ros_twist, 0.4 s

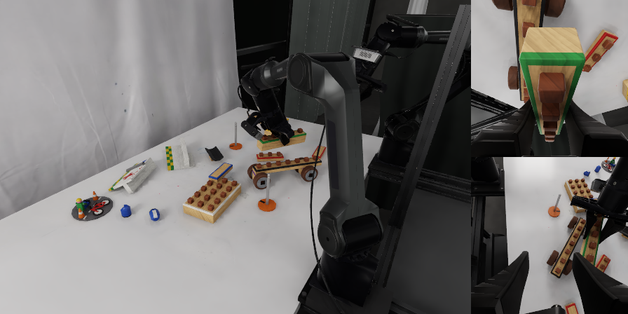R 142 -96 261, 20 68 -70, 98 -18 11, 49. L 289 -30 137, -16 -48 -86, 86 -50 12, 31. Camera -47 715 497, 50 -73 -47, -83 -56 0

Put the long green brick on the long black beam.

right_twist: {linear: {x: 0.000, y: 0.000, z: 0.000}, angular: {x: 0.00, y: 0.00, z: 0.00}}
right_gripper: {position: 0.049}
left_twist: {linear: {x: -0.094, y: -0.033, z: -0.016}, angular: {x: 0.05, y: 0.03, z: -0.21}}
left_gripper: {position: 0.000}
